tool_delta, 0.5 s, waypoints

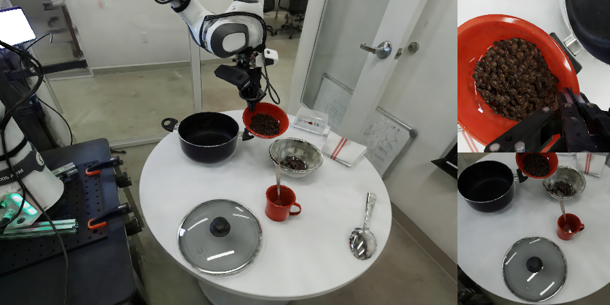R 96 435 780, 13 99 6, -63 3 78, 4. Camera 649, 2 64 77, 100 -3 0

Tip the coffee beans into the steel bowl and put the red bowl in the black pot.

R395491550488495490497
